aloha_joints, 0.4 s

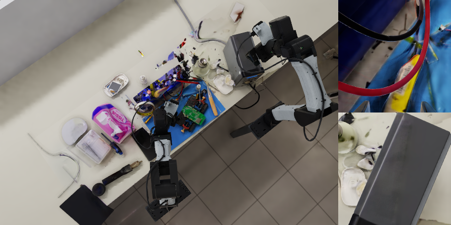R joints -12 78 98 -85 -6 -12, 278 -350 297, 44 2 -90, 3 -100 -1, 98. L joints -32 105 44 19 17 20, 340 37 29, 44 -63 -64, -85 -53 -6, 36. Camera 141 195 1373, 13 -10 -99, -61 -79 0
[-0.562, 1.836, 0.764, 0.337, 0.304, 0.341, 0.37, -0.207, 1.370, 1.716, -1.475, -0.109, -0.209, 1.00]

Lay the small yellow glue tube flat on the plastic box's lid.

[-0.568, 1.872, 0.772, 0.343, 0.292, 0.345, 0.37, -0.207, 1.370, 1.716, -1.475, -0.109, -0.209, 1.00]
